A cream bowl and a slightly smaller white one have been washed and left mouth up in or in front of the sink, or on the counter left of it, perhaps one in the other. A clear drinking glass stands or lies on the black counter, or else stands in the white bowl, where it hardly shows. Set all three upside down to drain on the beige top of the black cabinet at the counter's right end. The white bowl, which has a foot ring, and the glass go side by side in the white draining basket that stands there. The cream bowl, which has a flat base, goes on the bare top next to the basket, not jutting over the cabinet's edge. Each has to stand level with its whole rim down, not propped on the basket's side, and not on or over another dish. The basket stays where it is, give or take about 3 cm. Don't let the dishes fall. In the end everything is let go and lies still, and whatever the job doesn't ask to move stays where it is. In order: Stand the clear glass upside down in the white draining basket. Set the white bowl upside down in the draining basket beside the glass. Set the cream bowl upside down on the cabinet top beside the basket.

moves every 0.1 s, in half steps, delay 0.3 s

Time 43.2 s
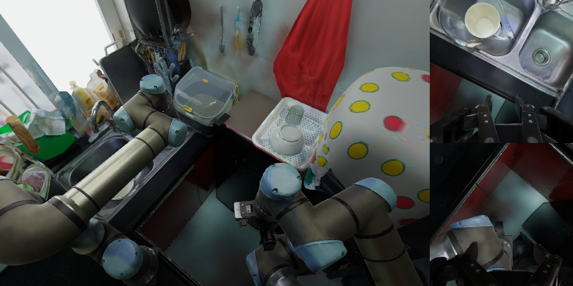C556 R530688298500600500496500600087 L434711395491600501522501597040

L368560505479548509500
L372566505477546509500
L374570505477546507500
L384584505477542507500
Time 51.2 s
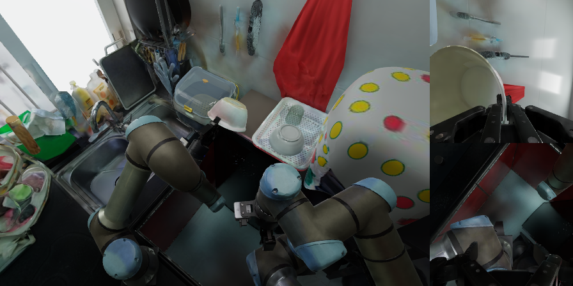C556 R530688298500600500496500600087 L501684405552439560461421453008

L509570507524500479492
L507554505518500486492
L502526502509500493492
L500512502
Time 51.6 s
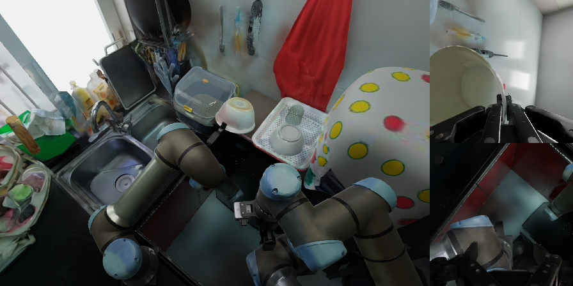C556 R530688298500600500496500600087 L506695407539421547448439440008

hold
hold
hold
L498514500
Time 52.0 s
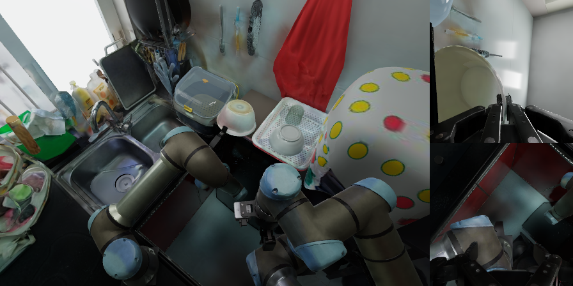C556 R530688298500600500496500600087 L506700407536416542446445436008

L498528502
L496540500
L496538500
L496534498
L498528498
L498528496
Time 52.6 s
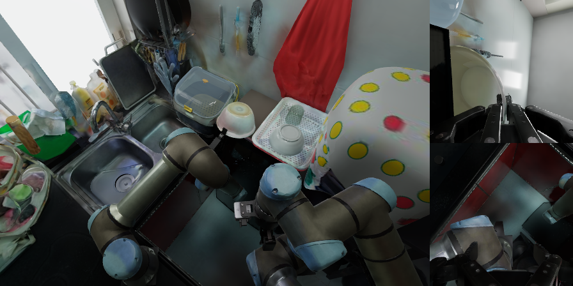C556 R530688298500600500496500600087 L506706407535416542446445436008

L498528496
L498530496
L498528498
L498528498
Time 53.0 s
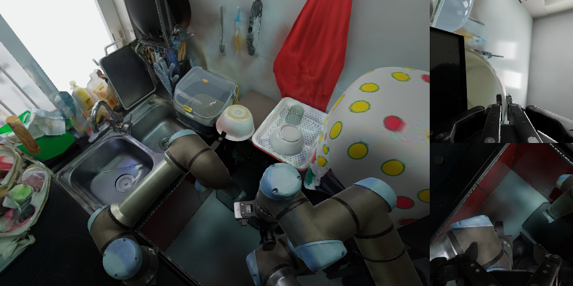C556 R530688298500600500496500600087 L505711407535416541445446436009

L498528498
L500520498
L500510500
hold
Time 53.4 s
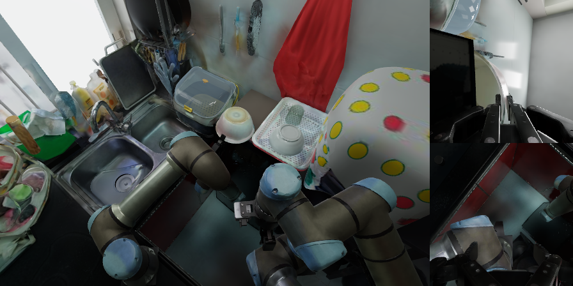C556 R530688298500600500496500600087 L504715406535416541445446436012

hold
L502502500500500500515
L502502500500500500515
L500502500500500500515
